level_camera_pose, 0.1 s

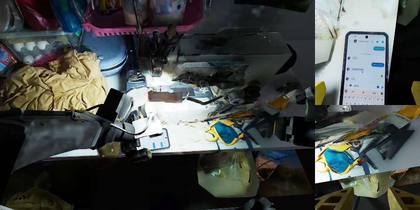R 372 446 188, 6 87 50, 99 0 -11, 37. L -25 566 199, 54 83 15, 22 4 -97, 93. Camera 639, 3 87 50, 100 -3 0
R593612297506587550599500489037 L494641300554583515522504403093

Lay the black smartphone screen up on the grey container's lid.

L494647300550586513523501403094
